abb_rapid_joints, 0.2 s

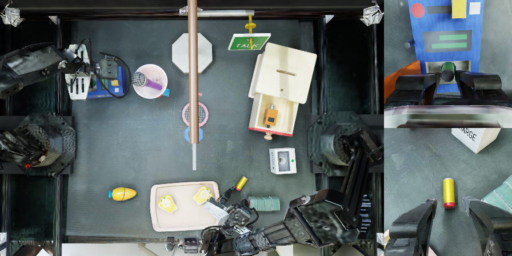R joints 34 45 -14 -17 110 163, -149 -147 38, 66 -47 -58, -58 -81 0, 33. L joints 50 -7 44 1 54 46, 197 316 65, -2 3 -100, -100 -4 2, 17. Camera 19 -3 861, 4 0 -100, 0 -100 0
T_ROB_R: MoveAbsJ [34.0,45.0,-14.4,-16.8,110.1,162.7], vmax, fine, tool0;
T_ROB_R: g_MoveTo 33.5;
T_ROB_L: MoveAbsJ [49.9,-7.4,44.3,1.4,54.4,45.8], vmax, fine, tool0;
T_ROB_L: g_MoveTo 17.0;

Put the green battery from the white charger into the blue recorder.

T_ROB_R: MoveAbsJ [33.8,47.5,-14.7,-16.8,108.7,163.0], vmax, fine, tool0;
T_ROB_R: g_MoveTo 34.3;
T_ROB_L: MoveAbsJ [50.0,-6.9,46.3,1.8,50.2,45.6], vmax, fine, tool0;
T_ROB_L: g_MoveTo 10.3;
